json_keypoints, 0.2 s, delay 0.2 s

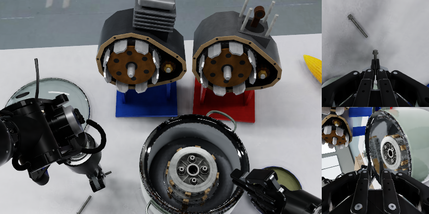R 315 -80 188, 58 67 -46, -36 -29 -89, 17. L 354 218 56, -2 -13 -99, 90 42 -7, 5. Camera 96 67 902, 46 1 -89, 3 -100 0
{"right": {"points": [245.2, -160.9, 242.8, 321.9, -75.1, 204.2, 308.6, -85.8, 171.5]}, "left": {"points": [356.4, 233.7, 174.4, 365.3, 222.8, 54.6, 343.1, 212.4, 56.4]}}

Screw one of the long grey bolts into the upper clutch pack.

{"right": {"points": [256.3, -122.4, 236.2, 333.4, -30.0, 218.4, 321.5, -36.3, 180.0]}, "left": {"points": [352.6, 255.0, 189.8, 361.7, 219.1, 75.2, 346.1, 207.3, 79.4]}}
